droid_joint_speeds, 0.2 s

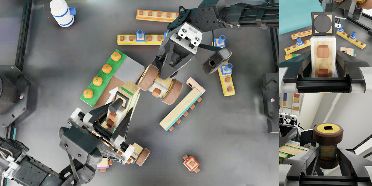R joints -25 20 20 105 107 127, -17 -45 307, -87 33 37, 24 -38 89, 31. L joints -38 16 18 78 87 -126, -67 43 229, 82 -53 -21, -54 -84 2, 31. Camera -167 -22 774, 25 5 -97, 3 -100 -4

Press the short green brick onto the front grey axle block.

[-0.13, 0.58, -0.04, 0.06, -0.02, 0.07, 1.00, 0.00, -0.01, 0.02, 0.02, -0.02, 0.00, 1.00]
